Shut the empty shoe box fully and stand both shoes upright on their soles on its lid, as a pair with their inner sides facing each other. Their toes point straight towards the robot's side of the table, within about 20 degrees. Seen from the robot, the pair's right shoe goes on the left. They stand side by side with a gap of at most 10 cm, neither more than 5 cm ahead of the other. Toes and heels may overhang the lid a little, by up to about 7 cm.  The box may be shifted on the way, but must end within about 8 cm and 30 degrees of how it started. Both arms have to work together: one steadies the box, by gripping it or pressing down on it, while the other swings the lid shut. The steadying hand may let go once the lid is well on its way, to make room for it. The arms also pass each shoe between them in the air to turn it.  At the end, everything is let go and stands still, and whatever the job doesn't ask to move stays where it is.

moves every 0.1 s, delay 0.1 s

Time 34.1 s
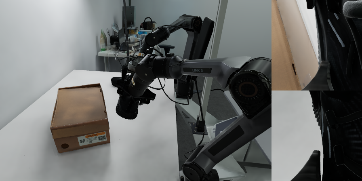C529 R496588412467573440406467511086 L494589397477581553593534489071

hold
hold
hold
hold
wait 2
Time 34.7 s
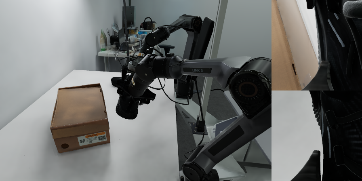C529 R496588412467573441406467511086 L494589397477581553593534489071

hold
hold
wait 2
L501496497500500500529
L503491494500500500529
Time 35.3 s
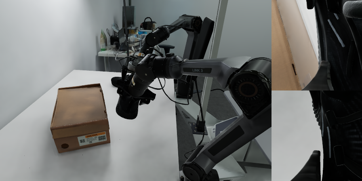C529 R496588412467574441406467511086 L494588397476581554593534489075

R499499500 L507482486499501500520
R497494499498501501490 L514482477496502498500
R497494499 L515485477495502497500
R492492502497505501490 L520484479496503496500
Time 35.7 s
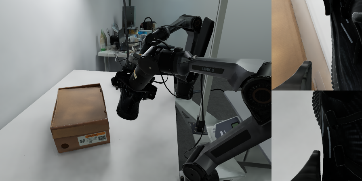C529 R496589413468575442406469511086 L494578394473578557592538493099

R486489505496509501490 L524484480496504495500
R486488505496509501490 L522491484496504495500
R477483509495514502490 L521498491496504494500
R468478512494519503490 L520503497497504493500
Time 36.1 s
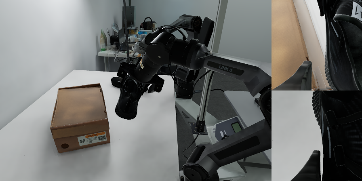C529 R495589414467575443406471517086 L499569390473576559592538493099

R461476514492524503490 L515507500497504493500
R458476515492525503490 L512510501497505494500
R457479515492525503490 L509513501496505495500
R457481515492525503490 L508514501496505495500
